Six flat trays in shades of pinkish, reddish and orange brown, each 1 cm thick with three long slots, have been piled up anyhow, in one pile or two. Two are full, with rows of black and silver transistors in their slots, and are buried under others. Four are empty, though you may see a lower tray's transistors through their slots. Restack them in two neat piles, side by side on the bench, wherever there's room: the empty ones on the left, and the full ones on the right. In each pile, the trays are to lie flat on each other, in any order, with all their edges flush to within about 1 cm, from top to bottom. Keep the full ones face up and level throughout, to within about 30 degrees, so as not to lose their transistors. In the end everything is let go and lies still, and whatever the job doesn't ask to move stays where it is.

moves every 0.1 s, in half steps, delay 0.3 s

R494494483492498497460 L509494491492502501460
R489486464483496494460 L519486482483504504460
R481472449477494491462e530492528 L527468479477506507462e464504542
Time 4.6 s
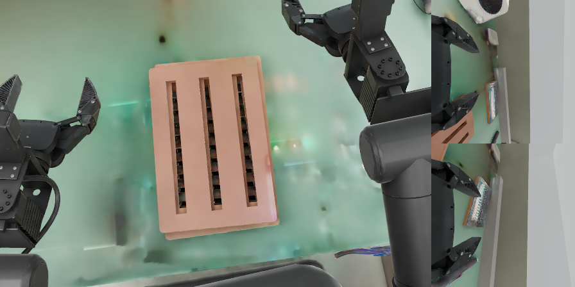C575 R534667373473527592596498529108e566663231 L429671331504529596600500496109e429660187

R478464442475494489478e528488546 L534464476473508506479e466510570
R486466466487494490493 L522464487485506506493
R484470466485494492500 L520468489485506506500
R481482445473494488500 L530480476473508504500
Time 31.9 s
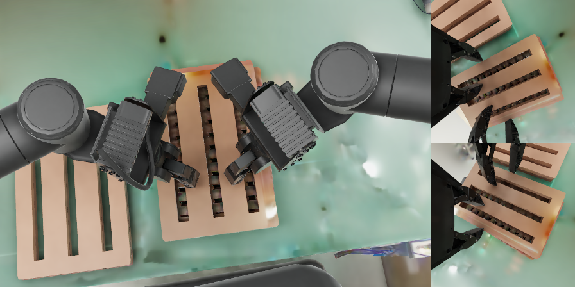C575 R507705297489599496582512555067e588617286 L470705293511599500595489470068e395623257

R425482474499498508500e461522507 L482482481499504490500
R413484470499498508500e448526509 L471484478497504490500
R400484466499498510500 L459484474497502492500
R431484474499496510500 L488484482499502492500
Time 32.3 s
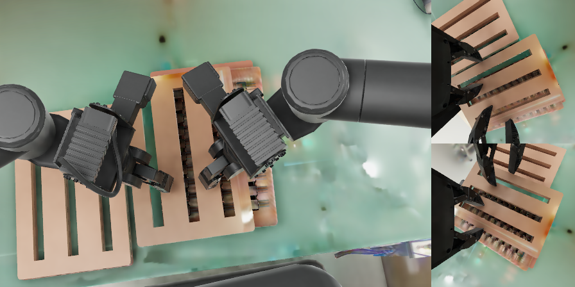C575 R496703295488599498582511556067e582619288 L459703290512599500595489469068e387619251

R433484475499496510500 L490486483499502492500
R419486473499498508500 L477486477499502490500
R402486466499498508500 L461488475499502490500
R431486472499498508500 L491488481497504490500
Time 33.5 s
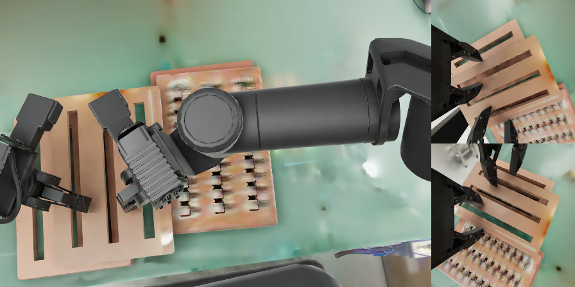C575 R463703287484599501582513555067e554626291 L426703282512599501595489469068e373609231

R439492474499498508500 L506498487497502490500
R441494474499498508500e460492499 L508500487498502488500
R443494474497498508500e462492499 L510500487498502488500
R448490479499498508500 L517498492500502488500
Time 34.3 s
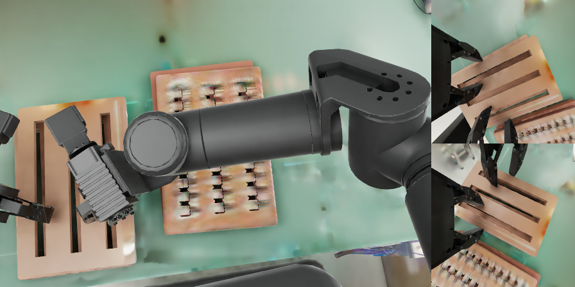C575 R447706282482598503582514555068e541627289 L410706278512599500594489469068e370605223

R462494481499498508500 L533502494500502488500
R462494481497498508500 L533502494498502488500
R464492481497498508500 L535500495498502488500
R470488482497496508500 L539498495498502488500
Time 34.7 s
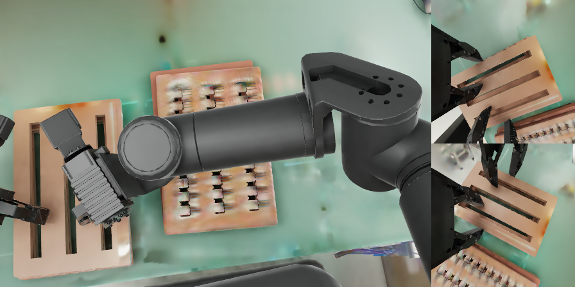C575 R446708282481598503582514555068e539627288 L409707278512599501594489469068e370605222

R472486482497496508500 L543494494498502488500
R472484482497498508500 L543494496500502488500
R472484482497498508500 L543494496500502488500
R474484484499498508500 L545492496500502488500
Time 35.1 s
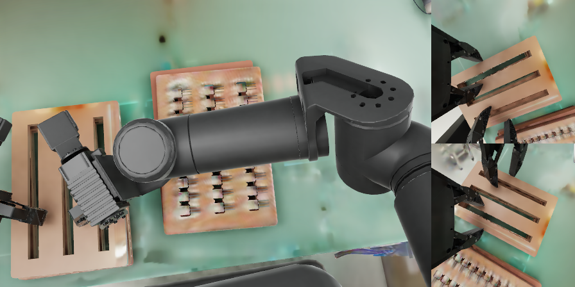C575 R444709282481598503582514555068e537627288 L408708277512599500595489469068e370605222

R474484484499496508500 L545492496498502488500
R474484482497496508500 L545492496498502488500
R474484484497498508500 L545492496498502488500
R474482484497498508500 L545492498500502488500
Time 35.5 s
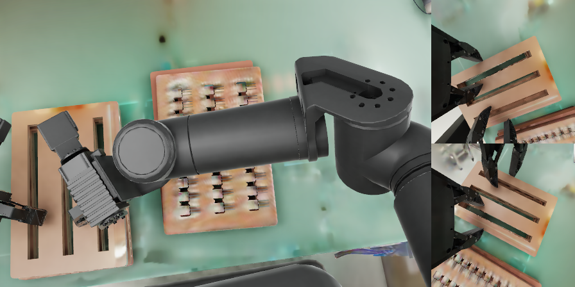C575 R444709282481598503582514555068e537627288 L407708277512599501595489470068e370605222

R474482484497498508500 L545492498500502488500
R472492486497496506500 L547502496500500488500
R470502486499492506500 L547512496499498490500
R476504487499494508500 L537510493497498490500
R482500485495498507500 L531506492497500490500
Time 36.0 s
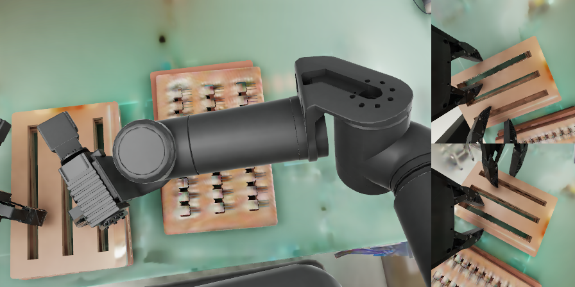C575 R444709282482598502582514555068e537628287 L407709278512599501595489470068e370605222

R496496497495500505500 L511500495497500492500
R511498508497502504500 L491498495499500496500
R513488506498502502507 L491486495
R510478503 L491476495
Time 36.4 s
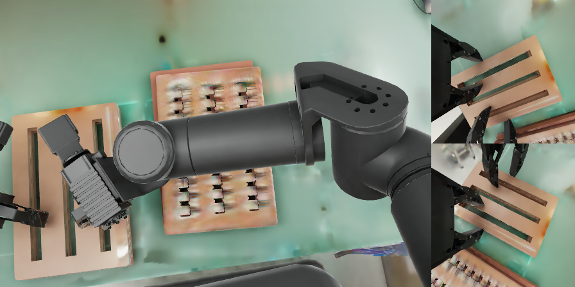C575 R444712282480598502581515557068e537629287 L407711277513599500595488471068e370605221

R517472506 L512472504
R529472512502500500514 L527474510
R550478517500502498500 L550478517
R562480517498502498496 L564482521500504500500
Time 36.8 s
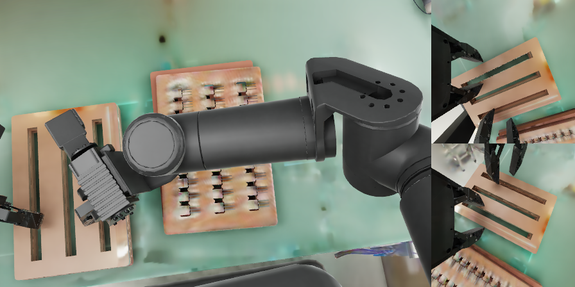C575 R447708282479598500581517557065e542628288 L407708276514599500595487472066e370604221

R552488517500502498490 L550488515
R550492517500502498491 L549494513
R560492516 L558494516500502500500
R572492522498502498500 L572494520
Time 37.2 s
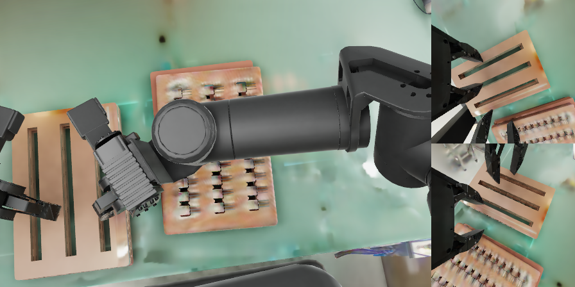C575 R457705285481598500582516555069e552627290 L417704279514599500595487470066e372607226

R543494512 L541498514
R543494514 L541500512498502498500
R557494514500500498500 L554500517500502500500
R573498524 L572498520
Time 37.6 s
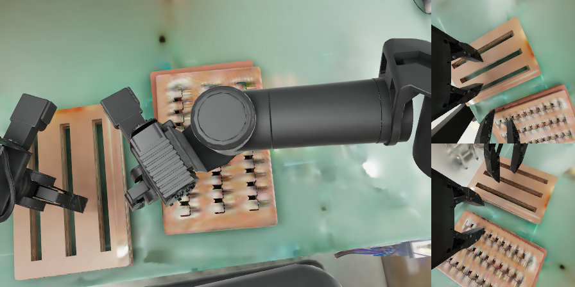C575 R469704288482598499583515554066e562625291 L428703283514599499594486469066e374610233

R543496512 L541498510
R543498514498502498500 L541500512498502500500
R556496516 L554502517500502500500
R571498524498504498500 L572500520500504498500
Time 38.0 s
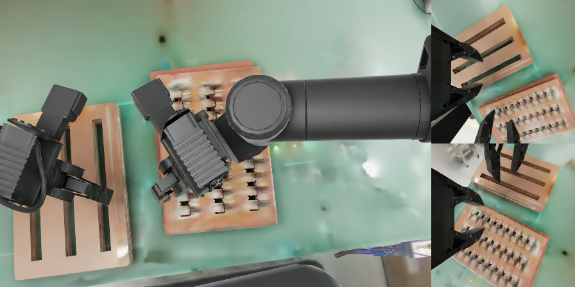C575 R480704291483599499583515554066e572623290 L439703286514599499594486468066e378614240

R543498514 L539500509
R543498512 L541500512
R557498514 L554502517500502502500
R567500523500502498500 L566502517e541528538
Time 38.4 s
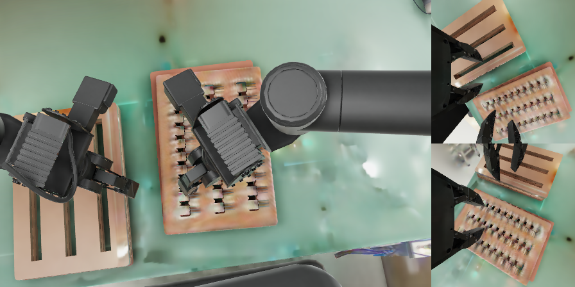C575 R491704294485599498584514552066e581620288 L450703289515599499593486467066e383617247

R543498514 L541502512e527522522
R533498511500502498500 L533504507
R533500509 L533504509
R533500513 L535504507
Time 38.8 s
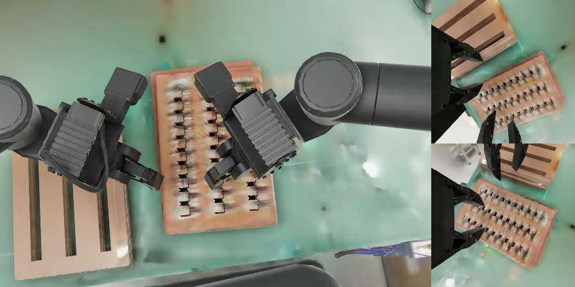C575 R502704296485599497584514552066e588618286 L459703292513599499593487465066e389620253

R525500509 L525504505498502500500
R519498509500502498500 L520502505
R517500506 L516502504
R515502506 L514502502
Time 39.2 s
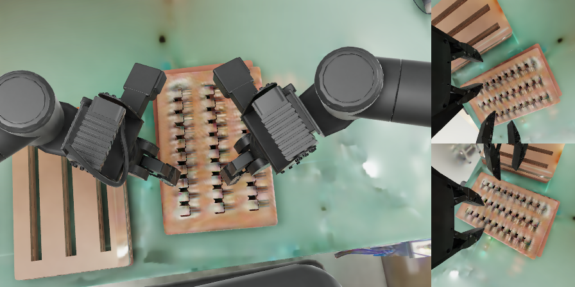C575 R508705298486599497585514551066e592616284 L466704294514599499593487465066e393623256

R515502506 L514504504
R514502504 L514504504
R514504504 L512504504
R510502503 L506502501
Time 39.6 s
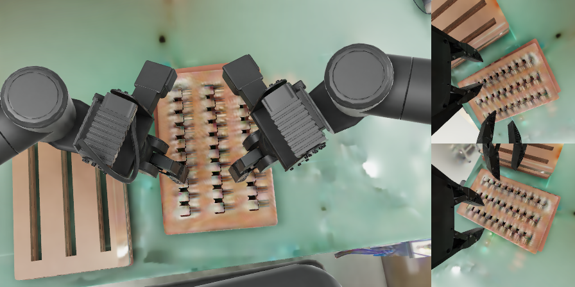C575 R511705298486599497585513551066e594615284 L469705295514599498593486465066e396623258

R504500503
hold
hold
hold
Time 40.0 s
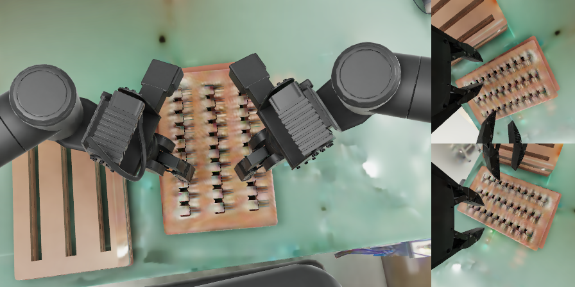C575 R513706299486599497585513551066e595615283 L470705296514599498593486465066e397624259

R500514502 L500514500
R499528506498498500500 L498528502
R502530500 L498532498
R502526498 L499526496
R499518496 L503516496
R497510494 L503510496
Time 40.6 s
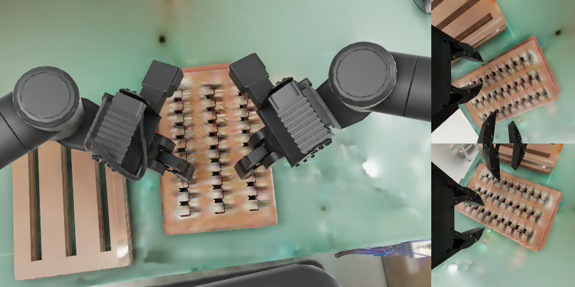C575 R513709300486599496585514551066e594616283 L470709297514599499593487465066e398625259

R490506497 L508506497
R486504496 L512504498
R477500491500498502500 L527498496500502498500
R468496486 L538496489499502496500
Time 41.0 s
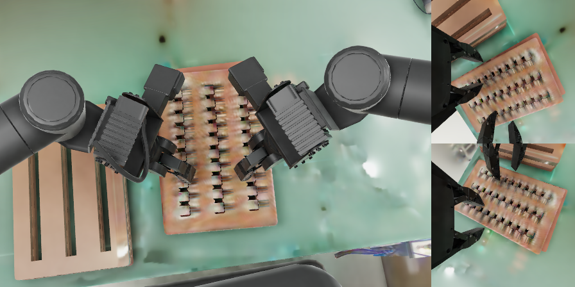C575 R512712300486599496585514551066e592617284 L471711296514599498593487465066e399626259

R472494486 L534494486
R470492486499498504500 L540490487499502494500
R470476486499498506500 L538476487497504492500
R472460486497496508500 L536460487497504490500
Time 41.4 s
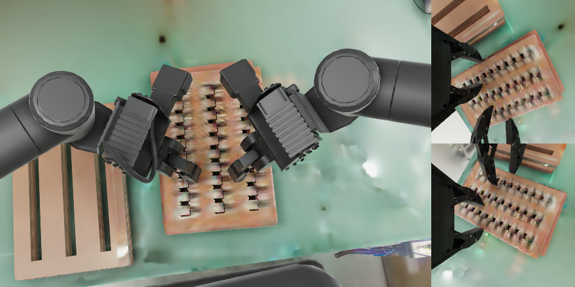C575 R510712300488599497585512552067e591618284 L473711297512599499593489465067e400627260

R487460490497496508500 L550458491499504490500
R503466496501498508500 L564464493502502488500
R525474495499498508500 L588470492502502488500
R539478493499496508500 L601474487502500488500
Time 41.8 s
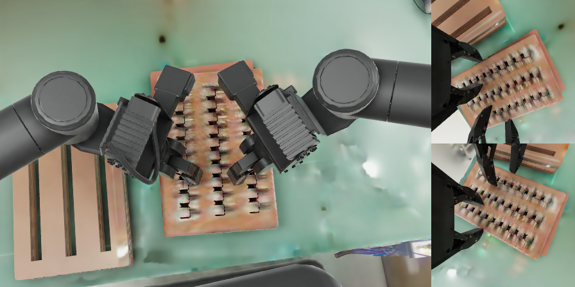C575 R511709298489599496585512552068e593617284 L474708296511599499593489465068e402627261

R521482497499498508500e531494480 L583480485502502488500
R517482494499498508500e529496478 L581482481500504488500
R531484494499498508500 L593484484502502488500
R544486492499498508500 L605482484502502488500
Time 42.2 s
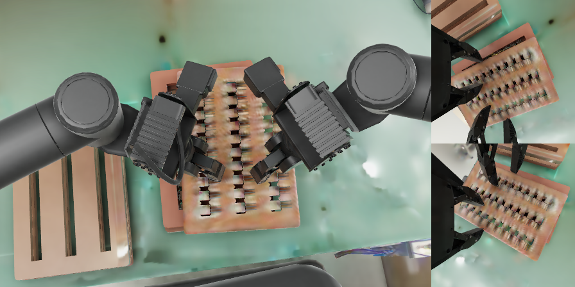C575 R522707298489599496584511553068e600613279 L485706296513599502593488466068e406629263

R540486491499498508500 L603484484502502488500e547504525
R540486491497496508500 L603484484502502488500e549500525
R538486491497496510500 L601482487504502488500
R538488491499498510500 L602482490504502488500
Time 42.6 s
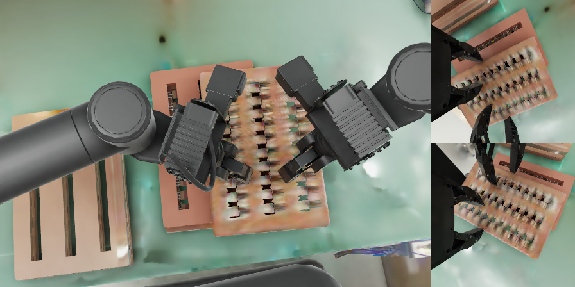C575 R535707299489599497584511553068e608610273 L498706295515599504594487467068e414631266

R538488489499498508500 L603484488502502486500
R536490489497498508500 L601484485502502488500
R534490490497496510500 L601484485504500488500e558498516
R534490490497496510500 L603484486504500488500e560494516
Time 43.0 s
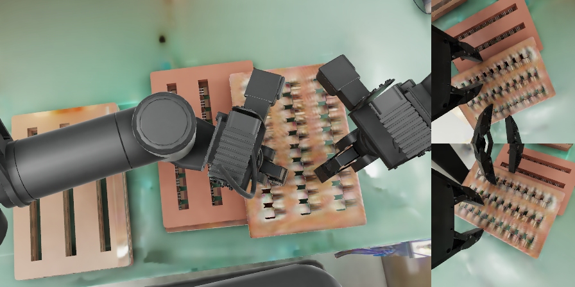C575 R550706299489599497583511554068e615605266 L513705295517598508594486467068e424632269

R527490492499498510500 L594482489504502488500
R503490492499498510500 L572482492502502488500
R491502491497498510500 L562492490500502488500
R487510492497496510500 L558502490499502490500
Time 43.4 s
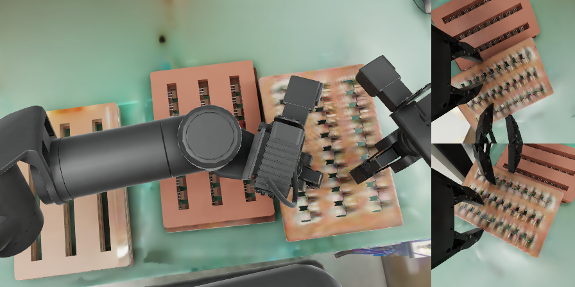C575 R564706299488599497583512555068e620601260 L527706294519598511594486469068e433633271

R485512490497498510500 L558502488499502490500
R481510489497498510500 L552498487499502490500
R475506489496498512500 L548494488499502490500e522494505
R469506490499500510500 L544494490499502490500e516494504
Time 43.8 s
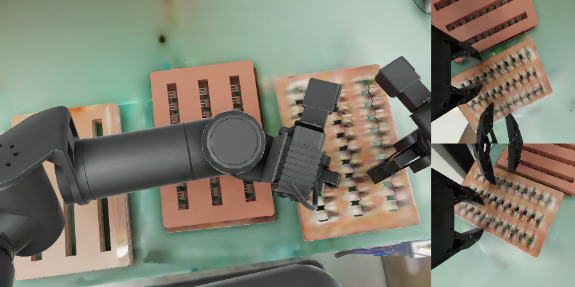C575 R569709299489599497582511556068e622600257 L533708294519597512594485469068e439633271

R465508491499500510500 L537494493501504490500
R463508493497498510500 L535494493501504490500
R463508491496498512500 L536494491499502490500
R461508491496496512500 L536494491499502490500
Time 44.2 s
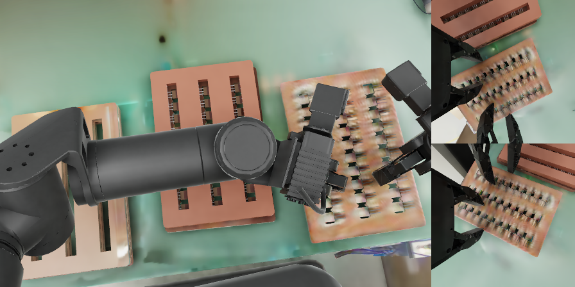C575 R572712299489599497583511555068e622600256 L535711294520597512594485469068e442634271

R461502491497498510500 L536488491499502490500
R459496490499498510500 L534484490499502490500
R459494492499498510500 L534482490499502490500
R459494490499498510500 L534480490499504490500
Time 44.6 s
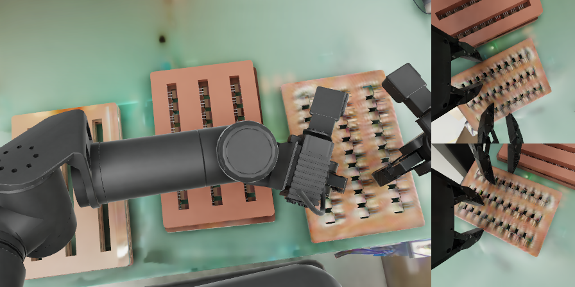C575 R572714299488599496582512555068e622601256 L535713294520597513594485469068e442634271

R459494492497498510500 L534480490499504490500
R459494492497498510500 L534480490499504490500
R459494492499498510500 L534480490499504490500
R459492492499498510500 L533480492499502490500
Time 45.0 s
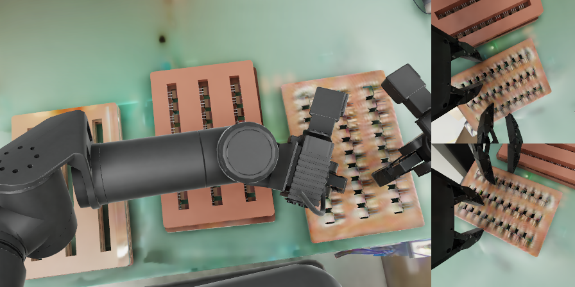C575 R572714299488599497583512555068e622601256 L536713293520597513594484469068e442634271

R459492492499498510500 L533480492499502492500
R459492492499496510500 L534480490499502492500
R459492492497496510500 L533480492499504490500
R459492492496498512500 L533480492499504490500
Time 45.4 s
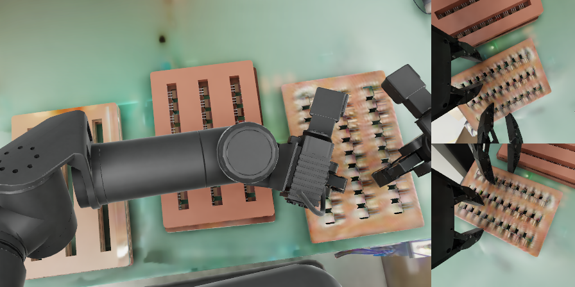C575 R572714299488599497583511555068e622601256 L536713294520597513594485469068e442634271

R456492494498498512500 L533478494499502490500
R456492494499498510500 L531478494499502490500
R456492494499498510500 L531478494499502490500
R457492492499498510500 L531480494499502490500
